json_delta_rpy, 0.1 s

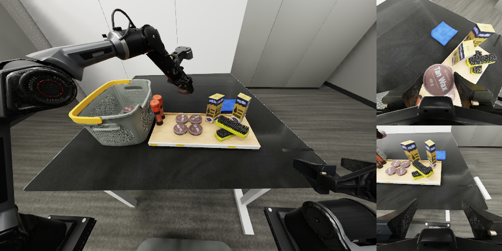R 90 -338 202, 78 -2 -63, -2 -100 1, 106. L 459 -31 225, 35 -50 -80, -80 -60 3, 71. Camera -22 -24 439, 73 -2 -68, -4 -100 -1

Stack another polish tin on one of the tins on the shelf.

{"left": {"position": {"x": -4.5, "y": -11.1, "z": -25.2}, "rotation": {"roll": 0.4, "pitch": 0.3, "yaw": -0.5}, "grip": 0.29}}
